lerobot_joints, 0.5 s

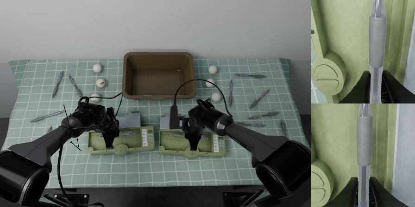R joints 33 98 -55 0 51 -48, 244 -134 67, -3 -2 -100, 99 -11 -2, 10. L joints -22 97 -50 -12 44 -109, 255 147 73, -1 -14 -99, 100 5 -2, 10. Camera 4 12 871, 42 -2 -91, -2 -100 1
{"right_j1.pos": 33.0, "right_j2.pos": 98.3, "right_j3.pos": -55.3, "right_j4.pos": 0.2, "right_j5.pos": 50.8, "right_j6.pos": -48.5, "right_grip.pos": 10, "left_j1.pos": -22.0, "left_j2.pos": 96.7, "left_j3.pos": -50.3, "left_j4.pos": -12.3, "left_j5.pos": 44.3, "left_j6.pos": -109.4, "left_grip.pos": 10}

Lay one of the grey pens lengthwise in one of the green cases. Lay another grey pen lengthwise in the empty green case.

{"right_j1.pos": 33.8, "right_j2.pos": 100.8, "right_j3.pos": -53.9, "right_j4.pos": -0.2, "right_j5.pos": 46.5, "right_j6.pos": -49.0, "right_grip.pos": 0, "left_j1.pos": -22.4, "left_j2.pos": 99.8, "left_j3.pos": -48.2, "left_j4.pos": -12.3, "left_j5.pos": 39.3, "left_j6.pos": -109.8, "left_grip.pos": 2}
